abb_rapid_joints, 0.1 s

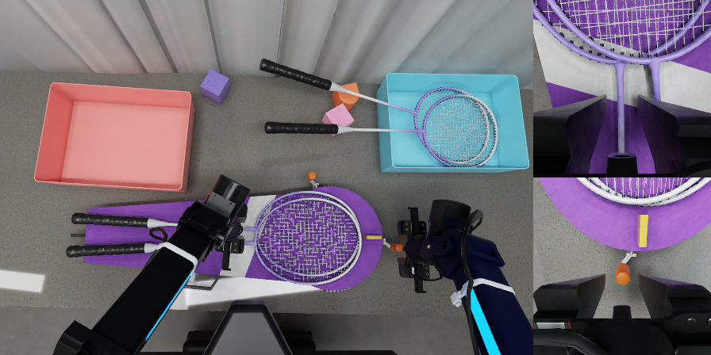R joints -17 102 59 -44 2 74, 285 -332 111, -1 0 -100, 100 -1 -1, 42. L joints -28 118 74 -40 12 -114, 325 31 105, -2 -24 -97, -100 7 0, 29. Camera 307 -1 897, 17 -3 -98, 1 -100 3
T_ROB_R: MoveAbsJ [-17.0,101.7,58.5,-44.3,2.1,73.7], vmax, fine, tool0;
T_ROB_R: g_MoveTo 42.3;
T_ROB_L: MoveAbsJ [-27.9,118.1,74.5,-39.9,12.3,-114.4], vmax, fine, tool0;
T_ROB_L: g_MoveTo 28.8;

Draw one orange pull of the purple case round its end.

T_ROB_R: MoveAbsJ [-17.2,103.0,57.1,-40.9,1.9,73.4], vmax, fine, tool0;
T_ROB_R: g_MoveTo 0.0;
T_ROB_L: MoveAbsJ [-27.9,120.0,73.2,-36.1,12.3,-114.3], vmax, fine, tool0;
T_ROB_L: g_MoveTo 28.4;
